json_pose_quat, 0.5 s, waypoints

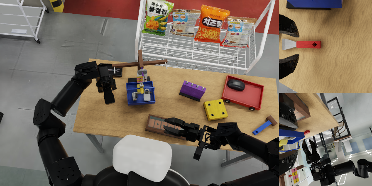R 349 -99 133, 26 96 -12, 31 4 95, 55. L 533 221 64, 13 4 -99, -31 95 0, 47. Camera -8 16 1328, 39 2 -92, 9 -100 2
{"right": {"position": [0.349, -0.099, 0.133], "rotation": [0.009, -0.208, -0.720, -0.662], "gripper": 0.055}, "left": {"position": [0.533, 0.221, 0.064], "rotation": [0.069, -0.155, 0.985, 0.011], "gripper": 0.047}}

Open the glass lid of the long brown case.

{"right": {"position": [0.327, -0.112, 0.120], "rotation": [-0.215, -0.136, -0.837, -0.484], "gripper": 0.058}, "left": {"gripper": 0.048}}
